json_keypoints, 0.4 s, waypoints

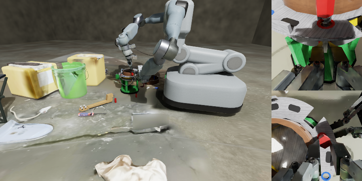R 356 16 240, -24 -7 -97, -22 98 -1, 15. L 350 20 156, 51 -74 -43, -83 -56 -3, 7. Camera 43 1275 603, 20 -89 -40, -98 -22 0
{"right": {"points": [385.1, 23.9, 356.4, 359.6, -1.5, 240.6, 351.9, 33.1, 240.1]}, "left": {"points": [288.6, 109.1, 207.1, 338.6, 12.1, 155.3, 361.4, 27.4, 156.1]}}

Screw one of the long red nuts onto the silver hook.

{"right": {"points": [383.7, 20.9, 356.9, 356.3, 3.2, 241.0, 352.0, 22.7, 240.8]}, "left": {"points": [289.1, 109.8, 205.3, 342.5, 15.4, 153.1, 359.1, 26.5, 153.6]}}
